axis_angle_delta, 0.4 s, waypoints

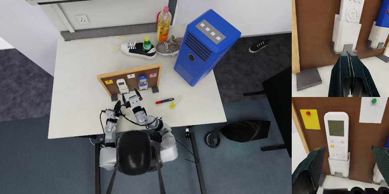R 326 38 198, 93 35 -7, 35 -94 -2, 67. L 308 114 84, 93 -36 12, -37 -91 16, 0. Camera 28 -39 1004, 31 -2 -95, -7 -100 -1

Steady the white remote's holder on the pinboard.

right position: 0.2 1.8 0.4; rotation: 0.04 -0.98 -0.20 3.6; gripper: 6.6
left position: 0.1 -1.0 0.3; rotation: -0.80 -0.13 -0.58 4.0
